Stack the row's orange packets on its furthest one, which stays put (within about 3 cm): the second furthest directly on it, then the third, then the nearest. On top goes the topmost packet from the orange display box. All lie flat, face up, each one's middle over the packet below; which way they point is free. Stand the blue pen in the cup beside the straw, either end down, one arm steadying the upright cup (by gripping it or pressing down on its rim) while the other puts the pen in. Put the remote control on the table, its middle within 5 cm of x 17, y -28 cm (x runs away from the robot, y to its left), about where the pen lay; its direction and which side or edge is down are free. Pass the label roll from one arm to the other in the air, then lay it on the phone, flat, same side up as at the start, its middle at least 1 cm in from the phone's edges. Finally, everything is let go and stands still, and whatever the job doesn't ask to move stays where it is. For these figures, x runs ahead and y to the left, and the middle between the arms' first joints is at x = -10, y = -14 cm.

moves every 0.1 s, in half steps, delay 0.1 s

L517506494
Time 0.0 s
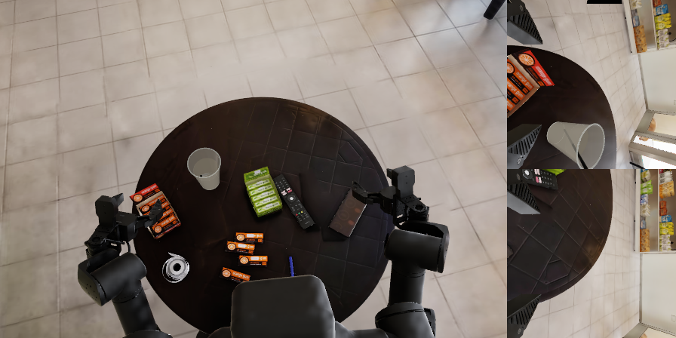C564 R581760373473559576595501532108e584753252 L410761358513558581598502482108e432757240

L532514488497500499500
L566528475494500501500
L588536466492498502500e528502450
L613542458490502498500e532500441
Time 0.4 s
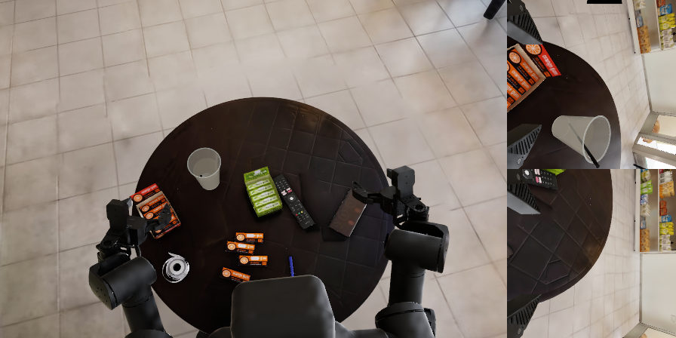C564 R581760373473559576595501532108e584753252 L418765355511560579599503484108e437758236

L616544454491502500500
L620546454491500500500
L622546453490502498500e546492445
L623544455490502498500e538488447
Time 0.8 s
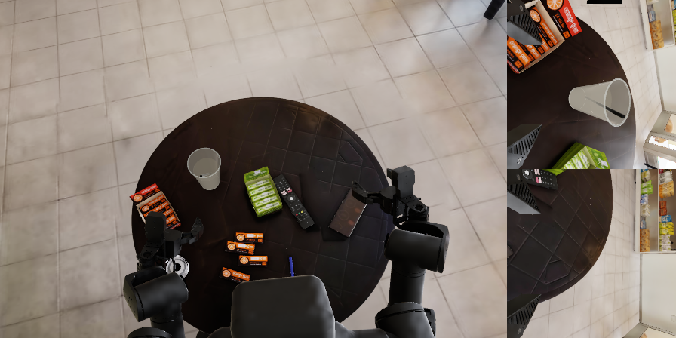C564 R581760373473559576595501532108e584753252 L440775346510565575599502485108e446758224

L619546452490500498500
L622546453489502497500
L619546452490502498500
L612540456491500500500
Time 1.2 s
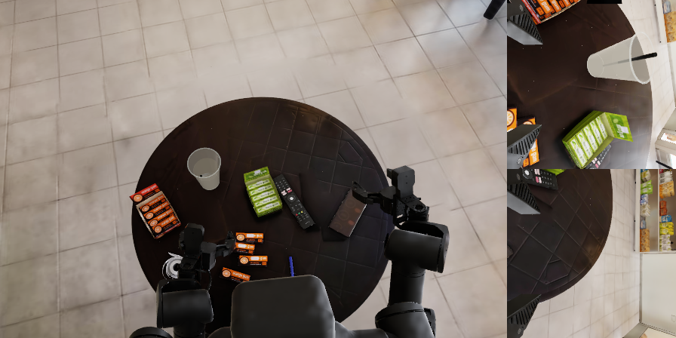C564 R581760373473559576595501532108e584753252 L464784337510570571599501485108e452755215

L605542455490502498500
L576532468493502499500
L552524478495500498500
L524510490
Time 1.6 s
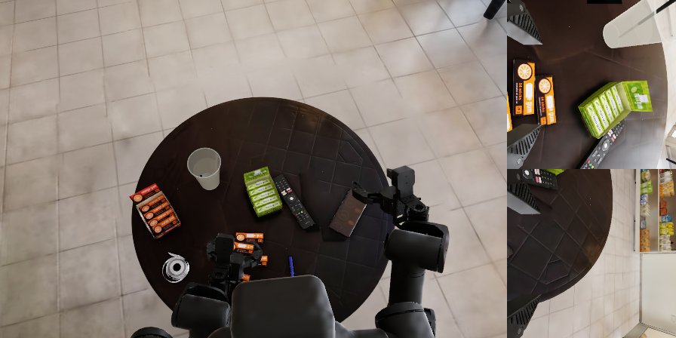C564 R581760373473559576595501532108e584753252 L481791330510574567599500485108e454753210

L507504496
hold
hold
L496520505
L491538509
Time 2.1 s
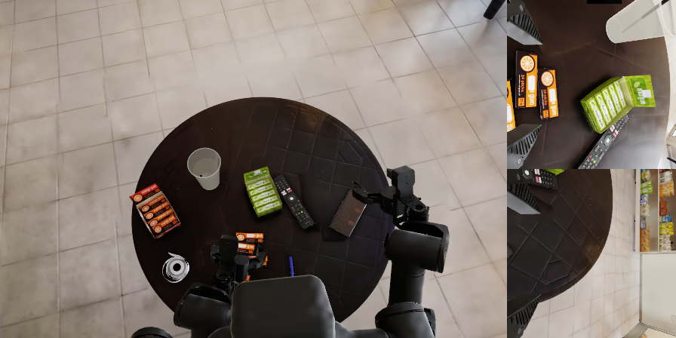C564 R581760373473559576595501532108e584753252 L483792330510574567599499485108e454753210

L489544505
L490542503e463504508
L496536500e457506508
L487530505
